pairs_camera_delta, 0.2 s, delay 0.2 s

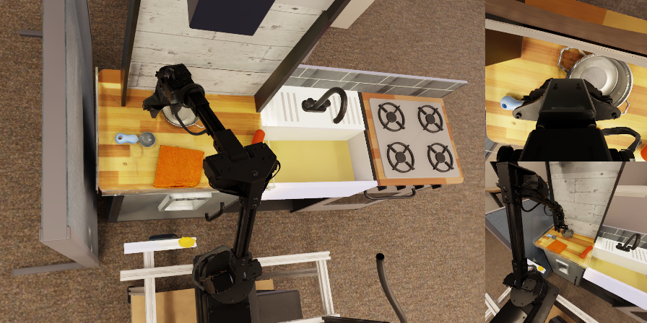R -179 -118 881, -33 29 90, 89 -22 40, 36. Camera 850, 34 -30 -89

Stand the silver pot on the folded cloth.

position x=-4 y=+4 z=+10 rotation rx=+0.2 ry=-0.2 rz=+0.2 grip=-36
